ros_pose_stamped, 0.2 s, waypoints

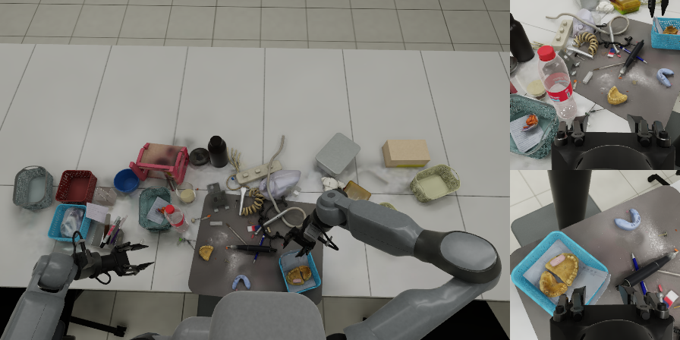R 317 -141 119, -23 30 -92, 53 83 14, 52. L 279 340 189, 33 -62 -71, -89 -46 0, 59. Camera 73 -24 1303, 43 1 -90, 3 -100 0
right_pose: {position: {x: 0.3175, y: -0.1409, z: 0.1193}, orientation: {x: -0.263, y: -0.945, z: -0.116, w: 0.157}}
right_gripper: {position: 0.0518}
left_pose: {position: {x: 0.2790, y: 0.3397, z: 0.1887}, orientation: {x: 0.791, y: -0.478, z: 0.325, w: 0.197}}
left_gripper: {position: 0.0594}

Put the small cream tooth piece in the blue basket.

right_pose: {position: {x: 0.3432, y: -0.1227, z: 0.1152}, orientation: {x: -0.156, y: -0.975, z: -0.092, w: 0.126}}
right_gripper: {position: 0.0408}
left_pose: {position: {x: 0.2791, y: 0.3396, z: 0.1887}, orientation: {x: 0.791, y: -0.478, z: 0.326, w: 0.197}}
left_gripper: {position: 0.0599}
